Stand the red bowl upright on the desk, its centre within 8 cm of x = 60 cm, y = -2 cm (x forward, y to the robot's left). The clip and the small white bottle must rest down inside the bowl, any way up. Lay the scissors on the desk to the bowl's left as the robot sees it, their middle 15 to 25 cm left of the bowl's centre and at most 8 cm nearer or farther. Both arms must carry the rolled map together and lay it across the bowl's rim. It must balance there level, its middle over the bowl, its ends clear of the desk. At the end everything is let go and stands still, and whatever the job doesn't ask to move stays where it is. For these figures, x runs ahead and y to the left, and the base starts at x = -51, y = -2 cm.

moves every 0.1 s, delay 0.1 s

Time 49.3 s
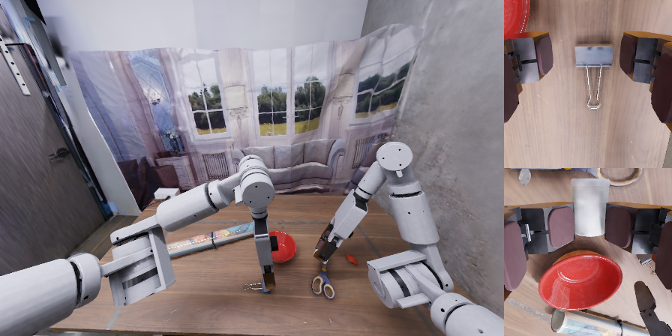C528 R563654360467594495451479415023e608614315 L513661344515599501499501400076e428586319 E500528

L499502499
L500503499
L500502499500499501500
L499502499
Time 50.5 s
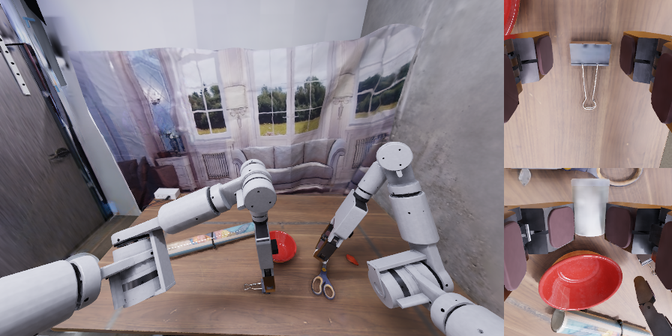C528 R563654360467594495451479415023e608614315 L513664343513599500502500400076e428587319 E500528

L499502499500499500500
L500502499
L500502500
L499503500
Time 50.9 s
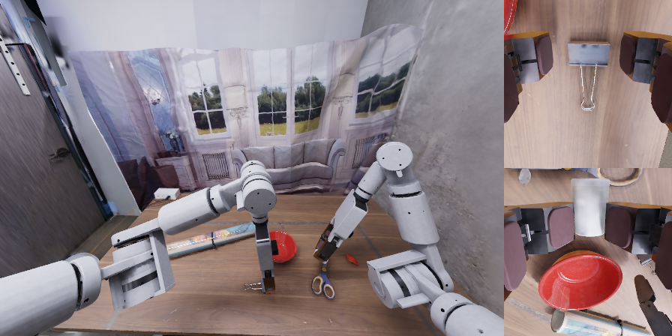C528 R563654360467594495451479415023e608614315 L513664343513599500502500400076e428588319 E500528

L500503499499499500500
L500502499
L499502500
L499502500
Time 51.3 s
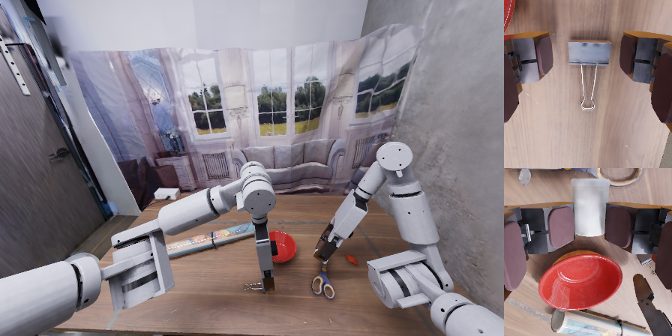C528 R563654360467594495451479415023e608614315 L512665343513599500503500400076e427588319 E500528

L500502499
L500503499500499501500
L500503499
hold
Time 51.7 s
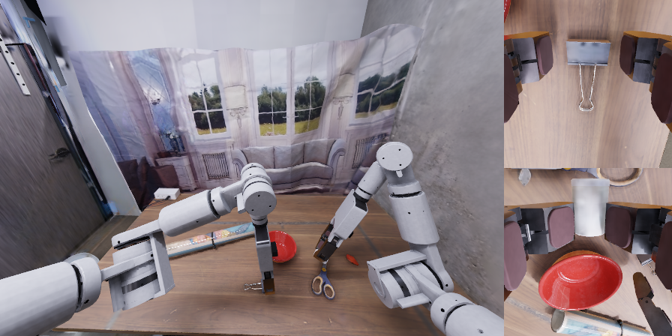C528 R563654360467594495451479415023e608614315 L512666343512599500504499400076e428589318 E500528

L499501500
L500502500
L500503500
L499503500
L499502499
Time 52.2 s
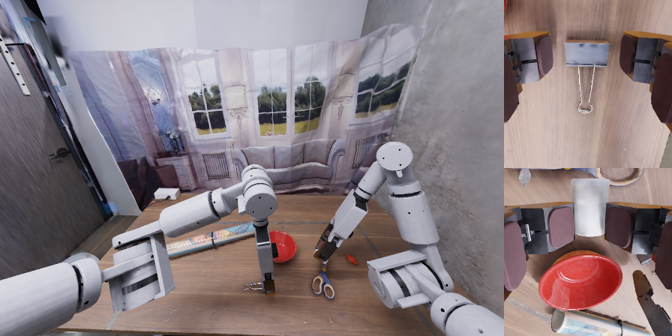C528 R563654360467594495451479415023e608614315 L512667342512599500504499400076e428589318 E500528

L500502499
L500503500
L500503500
L500502500500499500500
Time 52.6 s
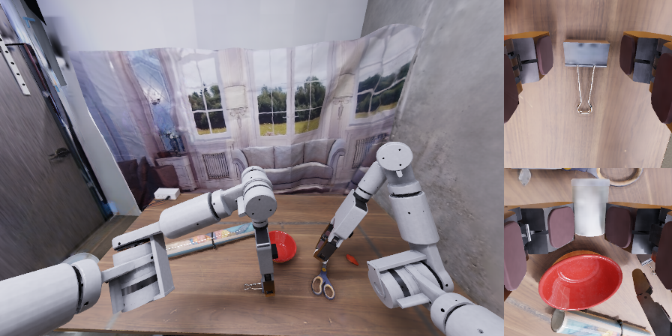C528 R563654360467594495451479415023e608614315 L512668342512599500504499400076e427590318 E500528

L500502500
L499502500e503505497
L499503500e503506497
L501503498
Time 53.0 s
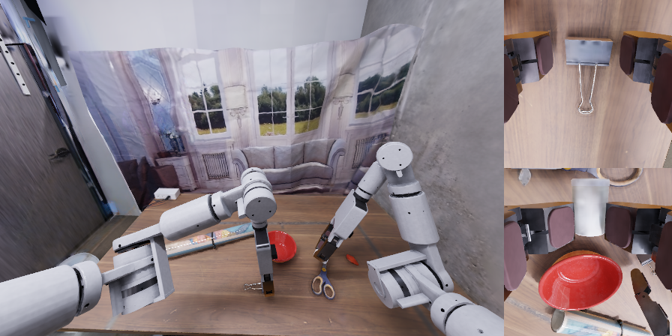C528 R563654360467594495451479415023e608614315 L512670343512599500505499400076e427591318 E500528

L500502499
L500502500
L500502500
L500502500
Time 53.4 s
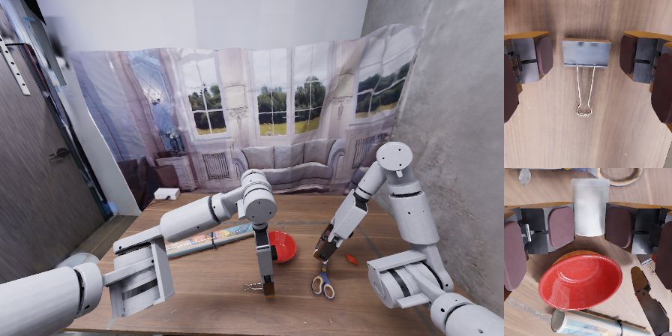C528 R563654360467594495451479415023e608614315 L512670342512599500505499400076e428592317 E500528

L500502500
L500502500
L500503500
L500503500
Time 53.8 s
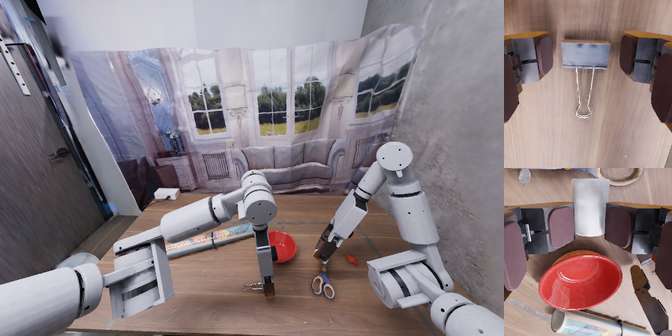C528 R563654360467594495451479415023e608614315 L512671342512599500504499400076e428593317 E500528

L500502500
L499502500
L500503500
L500503500
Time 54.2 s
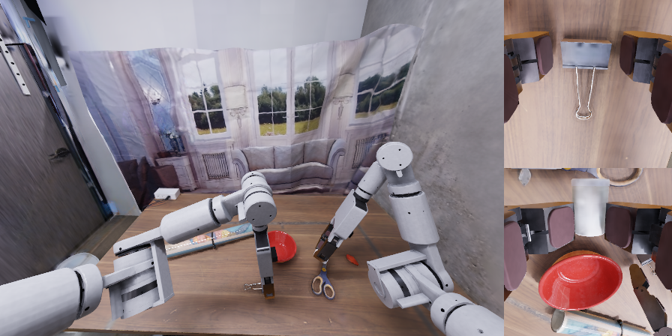C528 R563654360467594495451479415023e608614315 L512672342512599500505499400076e427593317 E500528

L500502500
L500502500
L500502500
L499503500
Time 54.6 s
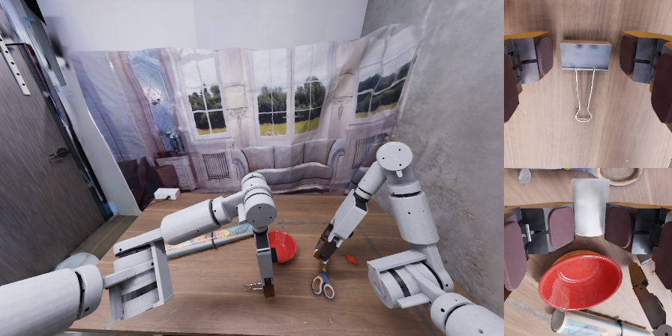C528 R563654360467594495451479415023e608614315 L512673342512599500504499400076e427594317 E500528

L500503500
Le504504497
Le504504497
L501501499
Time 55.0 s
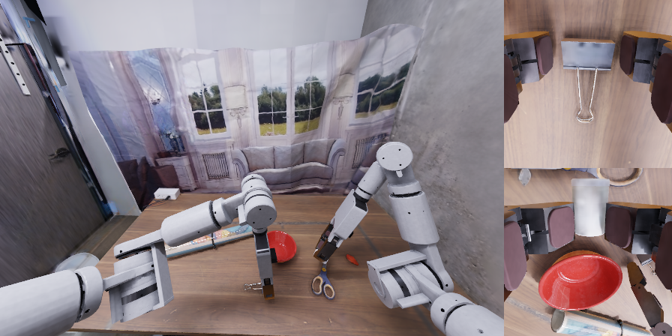C528 R563654360467594495451479415023e608614315 L512674342512599500505499400076e428595316 E500528

L500502500
L500502500
L500502500
hold
L500502500
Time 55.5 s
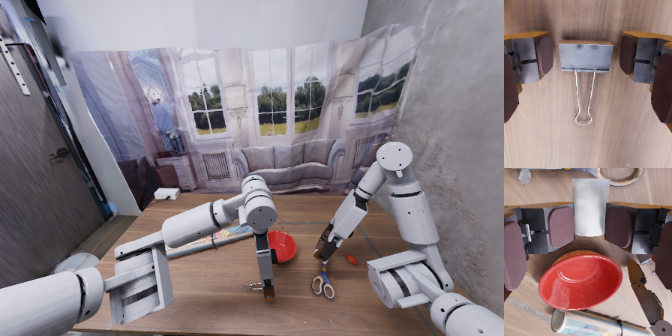C528 R563654360467594495451479415023e608614315 L512675342512599500504499400076e428596316 E500528

L500502500
L499502500
L499502500
L500502500
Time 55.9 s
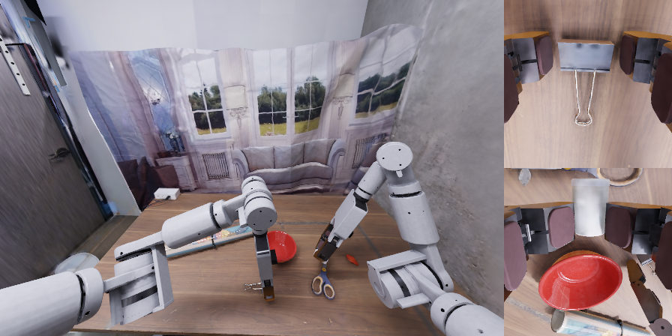C528 R563654360467594495451479415023e608614315 L512676342512599500505499400076e428596316 E500528

L500502500
hold
L500502500
L500502500
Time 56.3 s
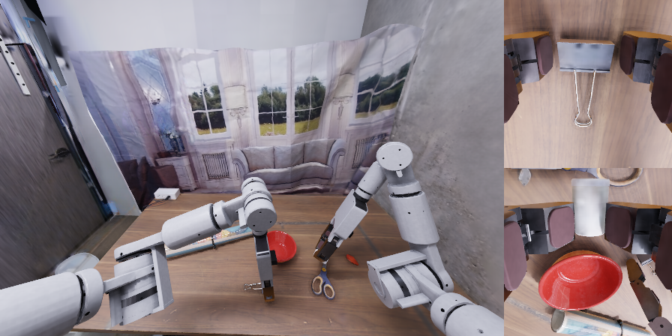C528 R563654360467594495451479415023e608614315 L512676342512599500505499400076e427597316 E500528

L500502500
L500502500
L500500500
hold
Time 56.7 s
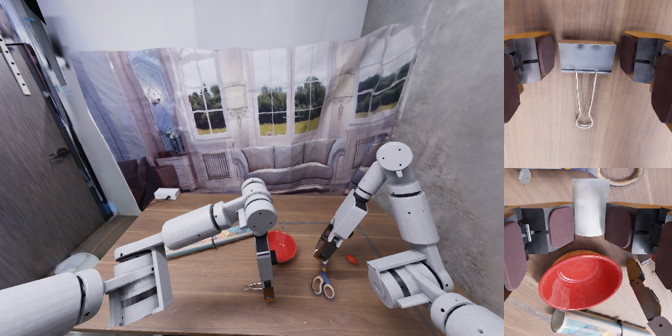C528 R563654360467594495451479415023e608614315 L512677342512599500505500400075e427597316 E500528

hold
L500499500
L500498500
hold
L499499500500500500484
L499499500500500500484
L500499500500500500487
L500500500500500500484
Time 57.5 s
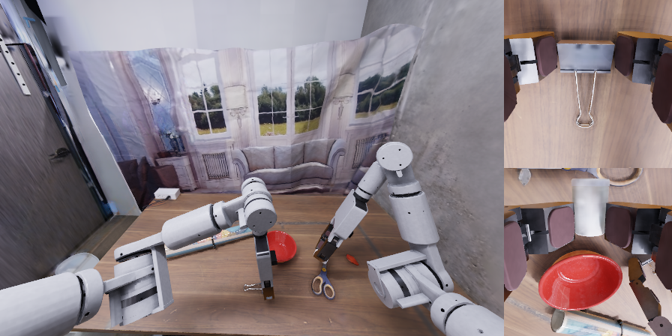C528 R563654360467594495451479415023e608614315 L512676342512599500504499400056e427597316 E500528

hold
L500500500500500500506
hold
hold
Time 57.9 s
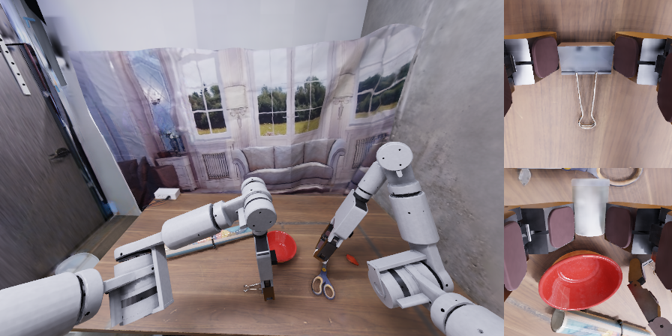C528 R563654360467594495451479415023e608614315 L512676342512599500504499400044e427597316 E500528

hold
hold
L500499500500500500506
hold
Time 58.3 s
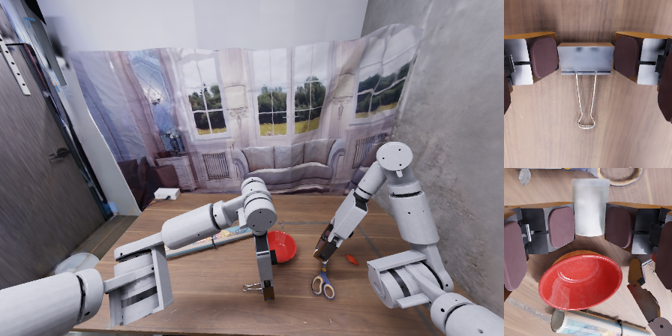C528 R563654360467594495451479415023e608614315 L512676342512599500504499400045e427597316 E500528

L500500500500500500506
hold
hold
hold
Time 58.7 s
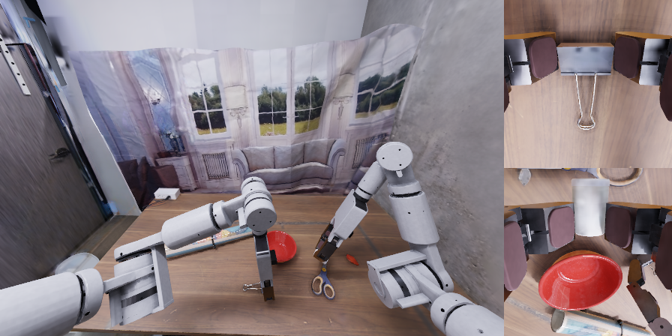C528 R563654360467594495451479415023e608614315 L512676342512599500504499400045e427597316 E500528

hold
hold
hold
L500500500500500500506
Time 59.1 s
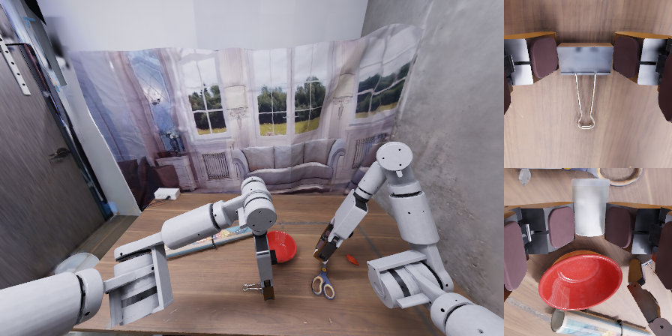C528 R563654360467594495451479415023e608614315 L512676342512599500504499400045e427596316 E500528

hold
L500500500500500500505
hold
hold
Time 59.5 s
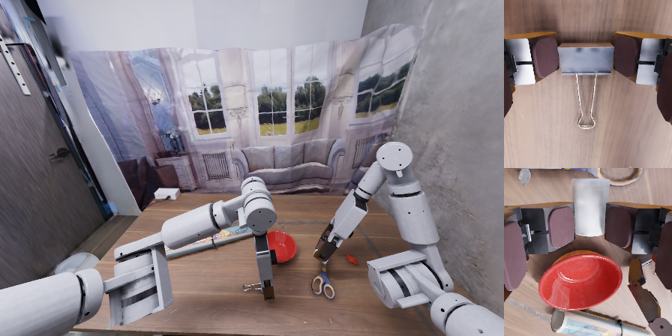C528 R563654360467594495451479415023e608614315 L512676342512599500504499400045e427597316 E500528

hold
hold
L500500500500500500506
hold
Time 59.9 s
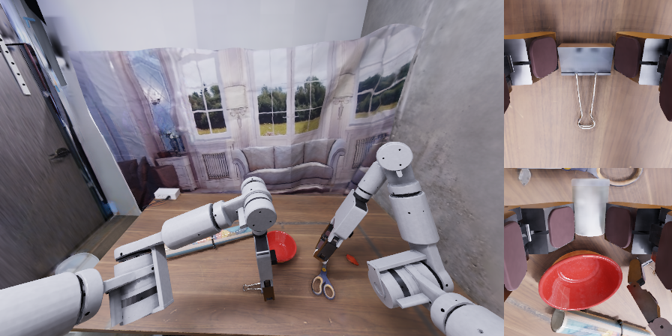C528 R563654360467594495451479415023e608614315 L512676342512599500504499400046e427597316 E500528

hold
hold
hold
hold
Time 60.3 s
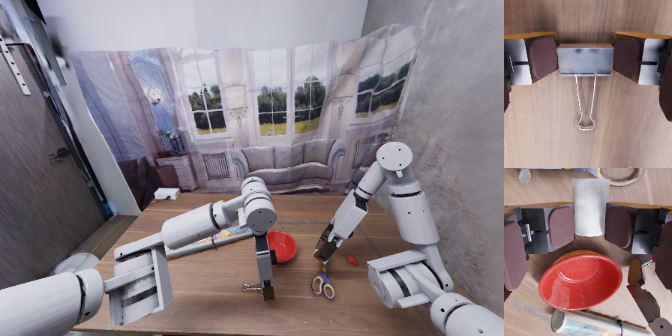C528 R563654360467594495451479415023e608614315 L512676342512599500504499400045e427597316 E500528

hold
L500499500500500500505
hold
L500500500500500500505
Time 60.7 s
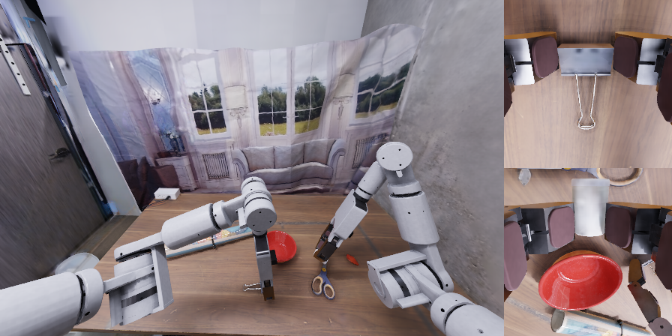C528 R563654360467594495451479415023e608614315 L512676342512599500504499400044e427597316 E500528

hold
hold
L500499500500500500506
hold
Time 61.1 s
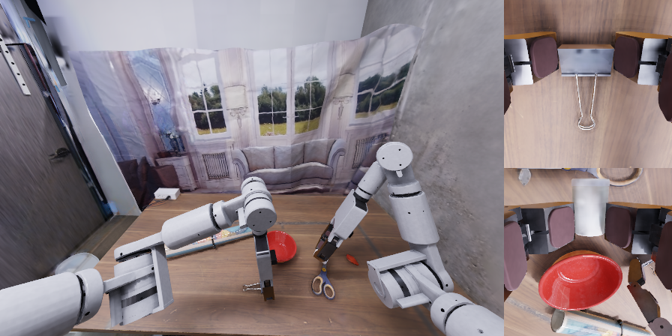C528 R563654360467594495451479415023e608614315 L512676342512599500504499400045e427597316 E500528

L500500500500500500507
hold
hold
hold
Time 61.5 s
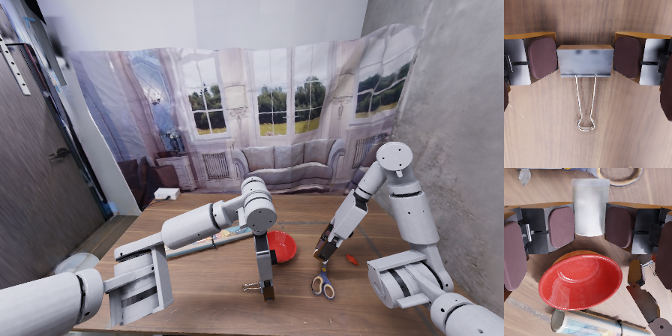C528 R563654360467594495451479415023e608614315 L512676342512599500504499400045e427597316 E500528

hold
L500500500500500500505
hold
L500500500500500500507
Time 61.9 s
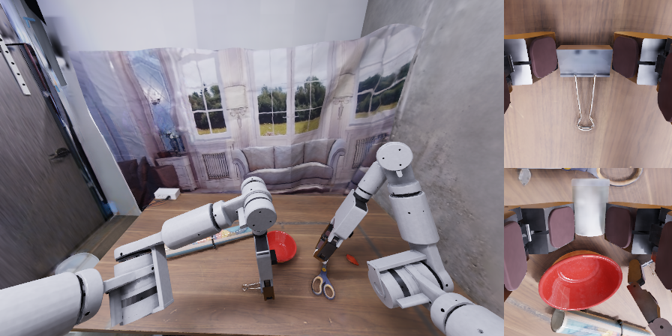C528 R563654360467594495451479415023e608614315 L512676342512599500504500400044e427597316 E500528

hold
hold
hold
hold
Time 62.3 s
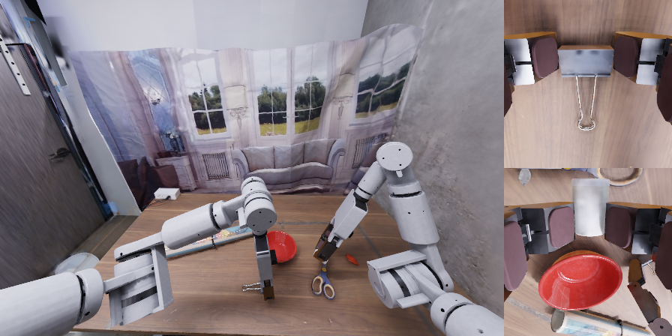C528 R563654360467594495451479415023e608614315 L512676342512599500504500400045e427597316 E500528

L500500500500500500507
hold
L500500500500500500506
hold
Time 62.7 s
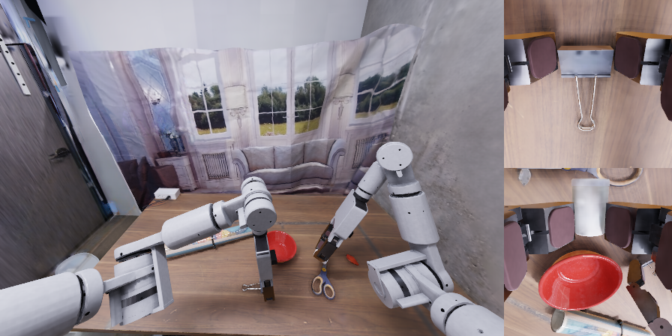C528 R563654360467594495451479415023e608614315 L512676342512599500504500400045e427597316 E500528

hold
hold
hold
L500499500500500500506
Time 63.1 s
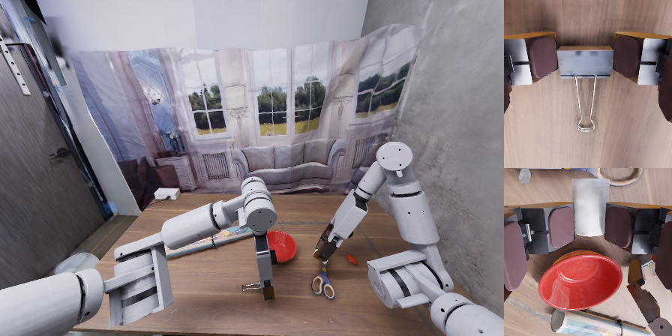C528 R563654360467594495451479415023e608614315 L512676342512599500504500400045e427597316 E500528

hold
L500500500500500500506
hold
hold
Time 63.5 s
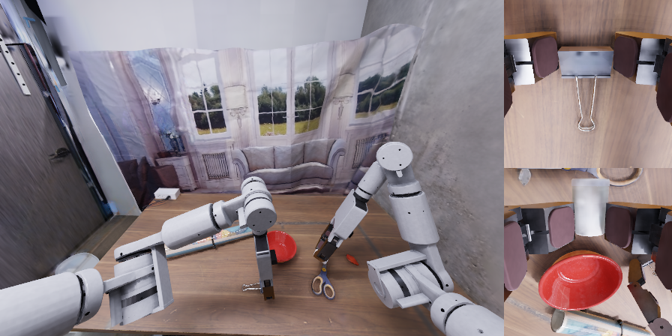C528 R563654360467594495451479415023e608614315 L512676342512599500504500400045e427596316 E500528

L500500500500500500505
hold
L500500500500500500507
hold
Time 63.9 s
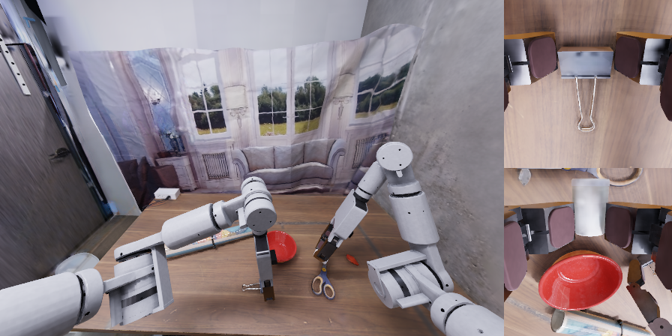C528 R563654360467594495451479415023e608614315 L512676342512599500504500400046e427597316 E500528

hold
hold
hold
L500500500500500500505
